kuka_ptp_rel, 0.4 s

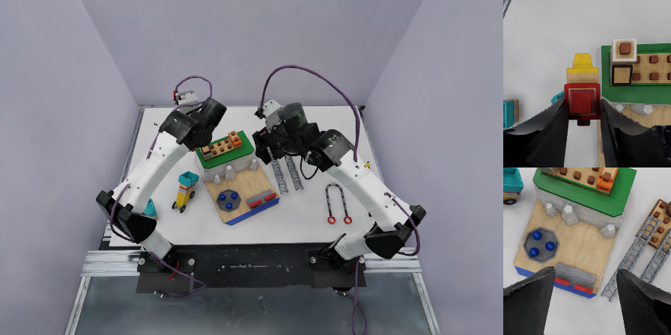R joints 43 83 98 -52 -1 0, 274 -41 326, 58 56 -59, 69 -72 1, 56. L joints -33 93 107 -76 -45 -46, 328 201 295, 67 40 -63, 44 -89 -10, 31. Camera -173 14 950, 51 -2 -86, -1 -100 1

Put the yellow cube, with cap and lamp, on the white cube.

R: GRIP(55.0)
L: PTP_REL {A1 1.64, A2 3.30, A3 3.06, A4 1.26, A5 0.51, A6 1.34}
L: GRIP(17.1)
